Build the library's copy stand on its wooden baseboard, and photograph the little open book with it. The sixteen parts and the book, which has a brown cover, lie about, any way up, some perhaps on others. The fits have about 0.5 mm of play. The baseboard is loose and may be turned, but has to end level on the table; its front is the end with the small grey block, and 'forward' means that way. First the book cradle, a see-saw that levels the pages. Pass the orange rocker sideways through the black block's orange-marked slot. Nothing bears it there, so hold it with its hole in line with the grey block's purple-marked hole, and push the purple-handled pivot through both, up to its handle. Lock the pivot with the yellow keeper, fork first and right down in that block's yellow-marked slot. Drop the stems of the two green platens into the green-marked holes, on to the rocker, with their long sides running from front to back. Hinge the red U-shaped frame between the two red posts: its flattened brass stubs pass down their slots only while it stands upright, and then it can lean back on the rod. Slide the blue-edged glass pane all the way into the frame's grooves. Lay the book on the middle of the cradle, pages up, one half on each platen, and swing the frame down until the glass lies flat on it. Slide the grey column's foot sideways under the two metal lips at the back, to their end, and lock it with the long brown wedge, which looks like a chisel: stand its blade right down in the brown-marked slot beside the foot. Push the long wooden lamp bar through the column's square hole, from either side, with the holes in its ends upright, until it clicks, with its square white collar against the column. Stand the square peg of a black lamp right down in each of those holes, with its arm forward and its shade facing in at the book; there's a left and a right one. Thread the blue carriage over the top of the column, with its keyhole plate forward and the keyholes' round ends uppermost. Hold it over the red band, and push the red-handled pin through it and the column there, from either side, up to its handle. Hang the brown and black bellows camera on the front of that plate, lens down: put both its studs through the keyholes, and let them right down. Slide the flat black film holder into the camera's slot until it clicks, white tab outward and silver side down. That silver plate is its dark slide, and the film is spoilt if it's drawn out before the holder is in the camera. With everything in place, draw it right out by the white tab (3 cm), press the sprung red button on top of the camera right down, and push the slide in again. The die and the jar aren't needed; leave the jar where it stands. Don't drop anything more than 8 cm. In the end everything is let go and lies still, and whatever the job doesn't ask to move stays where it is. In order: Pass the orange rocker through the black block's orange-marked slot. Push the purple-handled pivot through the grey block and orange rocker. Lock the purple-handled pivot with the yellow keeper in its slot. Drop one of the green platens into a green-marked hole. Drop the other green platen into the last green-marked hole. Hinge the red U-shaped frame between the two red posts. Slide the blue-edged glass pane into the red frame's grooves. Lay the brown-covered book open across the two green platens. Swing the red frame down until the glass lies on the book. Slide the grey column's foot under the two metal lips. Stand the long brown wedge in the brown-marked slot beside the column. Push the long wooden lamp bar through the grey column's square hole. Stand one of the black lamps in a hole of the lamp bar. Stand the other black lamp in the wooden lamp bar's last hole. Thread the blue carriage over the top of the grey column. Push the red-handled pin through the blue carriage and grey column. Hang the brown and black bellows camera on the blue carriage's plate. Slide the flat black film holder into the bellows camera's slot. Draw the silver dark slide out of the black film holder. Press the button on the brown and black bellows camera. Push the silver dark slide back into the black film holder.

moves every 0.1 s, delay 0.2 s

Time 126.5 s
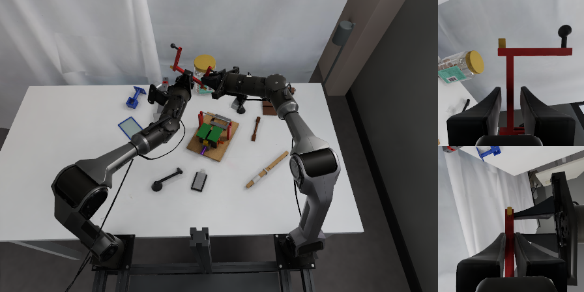C559 R490655404411525539456478413010 L479656409522512597531405505024

hold
L499499492
L498498485
L493497474500500501500
L493498465500501502500
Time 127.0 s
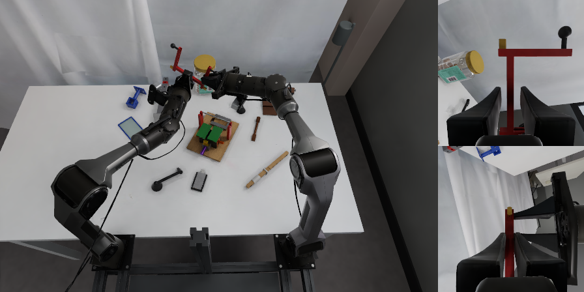C559 R490655404411525539456478413010 L479656409522512597531405505024

R504508501501500497491 L489503461501503506500
R508516502501500495491 L486508459503504510500
R511522503501500494491 L485510461504505512500
R516533504501500492491 L487511464505506513500
R519541503502500490491 L487511467505507513500
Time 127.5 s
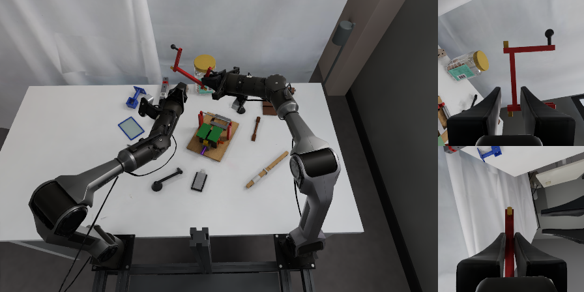C559 R491657404412526539456480413010 L474656395524512596537407502024

R520544503502500490491 L488511469505507513500
R521545501502499489491 L490512470505507514500
R522545499502499489491 L491513471505507515500
R521543498502498489491 L492513473505507515500
R521543495502498489491 L492514474505507515500
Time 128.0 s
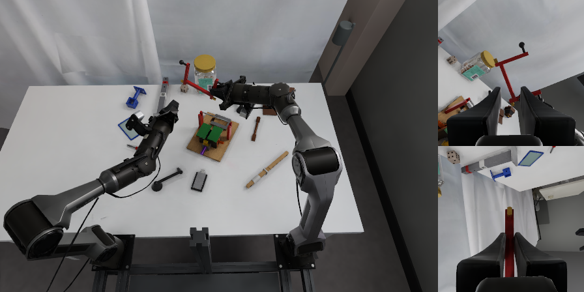C559 R498671405415535539454487412010 L468660382530510595553416492024

R522544493502497489491 L492515475505507516500
R522543492502497490491 L492515476505507515500
R521543491502497491491 L492517474506508517500
R520544490501497491491 L491520471507510519500
R514531493501497494491 L493515479505507515500
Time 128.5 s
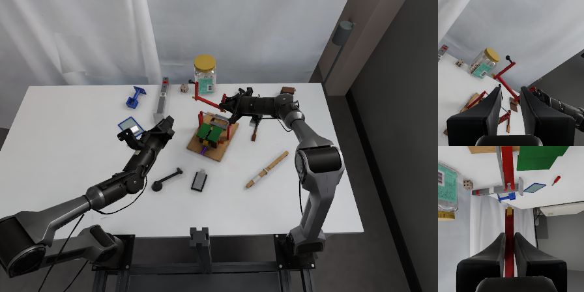C559 R507688403419545538455495411010 L464665372537510592568429481024

R508523496500498497491 L494517479505508516500
R504517498 L494520477505508518500
R502513498 L493525473505510521500
R502508498 L493526473506510523500
R502505499 L494527475506510523500
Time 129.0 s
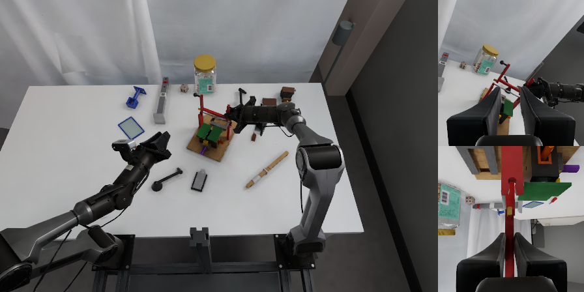C559 R511698401421549536458499409010 L461670362546511588578448466024

R502503499 L495527477506510522500
R502503499 L496521484503507516500
R502503499 L497519487503506515500
R501503499 L498519489503505514500
R501502499 L498519490503505514500
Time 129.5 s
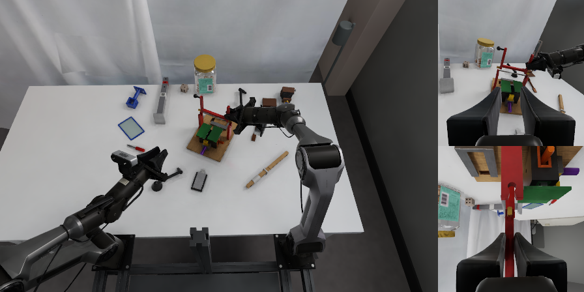C559 R511699401421549536458499409010 L459678354553516583584474452024

L498515493502504511500
L500513495501504509500
L501513496501504509500
L502515497501504509500
L502516498500503509500
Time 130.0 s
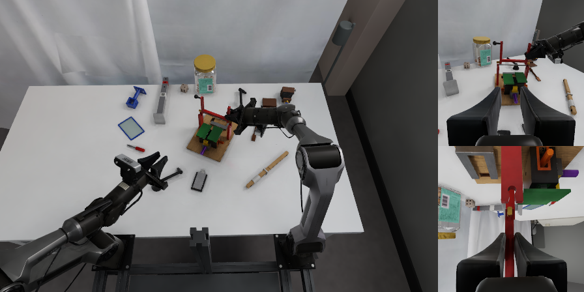C559 R511700401421550536458498409010 L460682351556519581583490445024

L502515498501503508500
L501513499500502507500
L500510499500501504500
L499507499
L499507500
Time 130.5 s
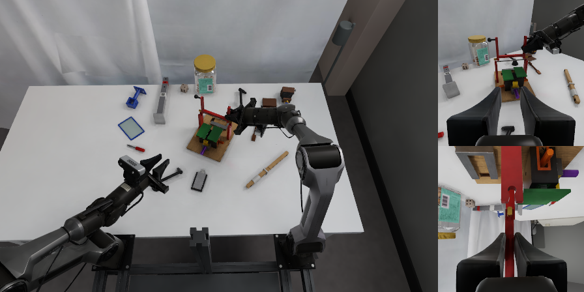C559 R511700401421550536458498409010 L461684350558522579581498441024

L499506500
L499506500
L499505500
L499503500
hold
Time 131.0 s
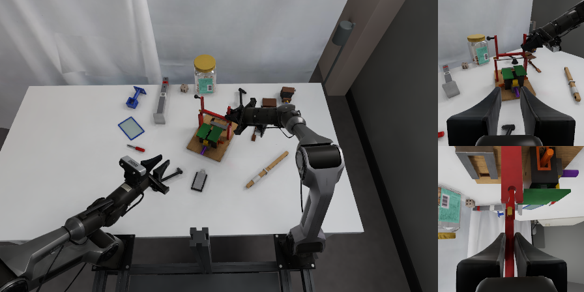C559 R511700401421550536458498409010 L461685350558523578581499441024

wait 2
R498501498
R497501497502500500491
R497504497
R498505499501500500491
R499504501
R499505502
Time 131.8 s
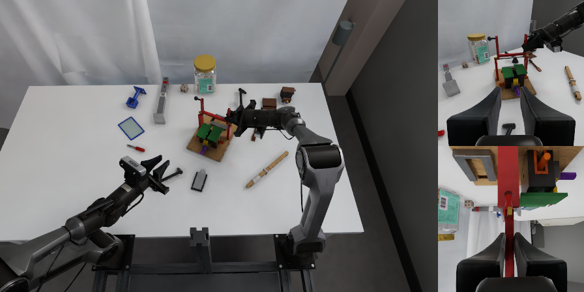C559 R511701400421549536458498409010 L461686350557524578581500441024

R500507501
R500506501
R500504501
R499503501
R499503501
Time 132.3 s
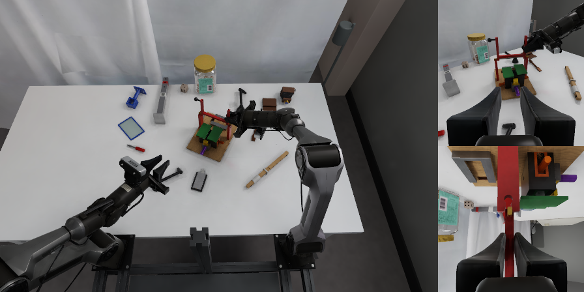C559 R511703400420549536458499409010 L461686350557524578581500441024

R499502501
R500502501
hold
hold
hold
hold
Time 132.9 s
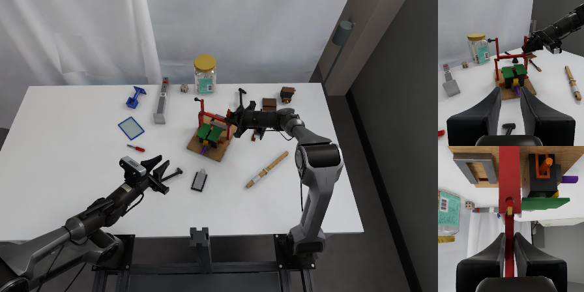C559 R511703400421549537458499409010 L461686350557524578581500441024

hold
R500501500
R500503499500499499491
R500505499
R500506500
R500507500
R500507500
R500505499
R500502499
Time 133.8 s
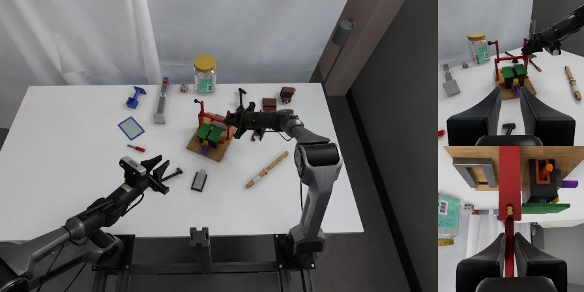C559 R511705400421550536458499409010 L461686350557524578581500441024

hold
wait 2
R502500501496500502491
R504499503492500503491
R504498503492499503491
R503498502490499504491
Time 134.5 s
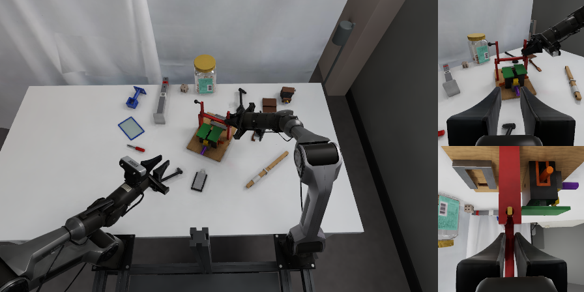C559 R511706400421550536458498409010 L461686350557524578581500441024

R504499503489499505491
R503499503487499506491
R501499503487499506491
R501500502491500504491
R501499501495500502491
